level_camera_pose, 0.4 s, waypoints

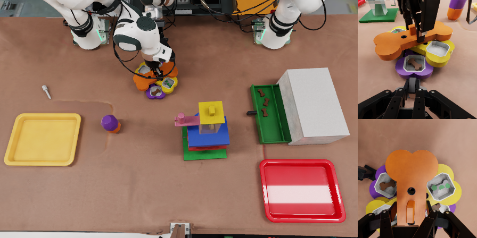R -142 974 616, -1 100 0, 51 1 -86, 65. L -143 1001 762, 1 67 -74, -100 1 0, 17. Camera 1039, -2 93 35, 100 2 0
R464743404499600500551501414065 L464750440501567426400501500017

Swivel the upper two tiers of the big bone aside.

R464743403499600500550500413080 L464750441501567426400501500000
